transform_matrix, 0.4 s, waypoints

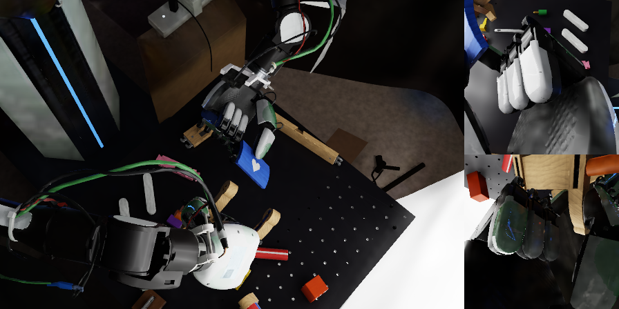R 464 -54 165, -54 71 -45, -80 -28 53, 15, tips 39 92 68, 39 52 73, 24 75 5, 40 72 -8, 55 70 -20. L 443 72 141, 89 -42 -18, -44 -69 -57, 5, tips 18 -88 78, 18 -55 78, 14 -73 18, 31 -73 7, 48 -74 -3. Camera 647 -201 913, -28 30 -91, 73 68 0
right matrix: -0.253 -0.801 -0.543 0.464 -0.647 -0.277 0.710 -0.054 -0.719 0.532 -0.448 0.165; gripper: 0.015; thumb: 0.039 0.092 0.068; index: 0.039 0.052 0.073; middle: 0.024 0.075 0.005; ring: 0.040 0.072 -0.008; little: 0.055 0.070 -0.020
left matrix: -0.117 -0.439 0.891 0.443 -0.589 -0.691 -0.418 0.072 0.799 -0.574 -0.178 0.141; gripper: 0.005; thumb: 0.018 -0.088 0.078; index: 0.018 -0.055 0.078; middle: 0.014 -0.073 0.018; ring: 0.031 -0.073 0.007; little: 0.048 -0.074 -0.003

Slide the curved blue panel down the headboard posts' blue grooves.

right matrix: -0.256 -0.796 -0.548 0.463 -0.648 -0.279 0.709 -0.053 -0.717 0.537 -0.444 0.167; gripper: 0.000
left matrix: -0.250 -0.361 0.898 0.464 -0.622 -0.651 -0.435 0.065 0.742 -0.668 -0.062 0.159; gripper: 0.000
